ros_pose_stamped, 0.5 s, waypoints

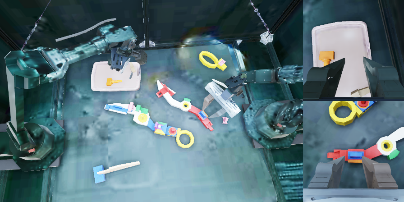R 61 -216 50, -26 43 -86, 86 51 -1, 35. L 314 161 80, 9 43 -90, 98 -19 1, 36. Camera -168 27 795, 37 -3 -93, -9 -100 -1
right_pose: {position: {x: 0.0608, y: -0.2156, z: 0.0495}, orientation: {x: -0.479, y: -0.839, z: -0.126, w: 0.228}}
right_gripper: {position: 0.0350}
left_pose: {position: {x: 0.3142, y: 0.1607, z: 0.0796}, orientation: {x: -0.750, y: -0.621, z: -0.178, w: 0.142}}
left_gripper: {position: 0.0364}

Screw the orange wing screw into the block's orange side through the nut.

right_pose: {position: {x: 0.0641, y: -0.2103, z: 0.0561}, orientation: {x: -0.481, y: -0.837, z: -0.133, w: 0.225}}
left_pose: {position: {x: 0.3163, y: 0.1600, z: 0.0740}, orientation: {x: -0.739, y: -0.638, z: -0.166, w: 0.140}}
left_gripper: {position: 0.0358}
